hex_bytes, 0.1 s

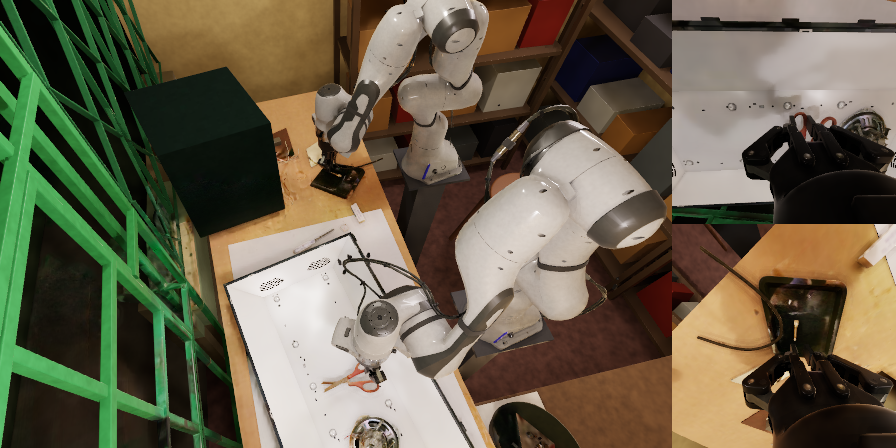R -28 1105 975, -2 100 1, -42 0 -91, 20. L 77 1048 259, -1 100 1, 42 1 -91, 26. Camera 1147, 0 84 55, 100 0 0

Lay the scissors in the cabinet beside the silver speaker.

85C8E47EB7F780D7FF9E0805804829800800800FFF
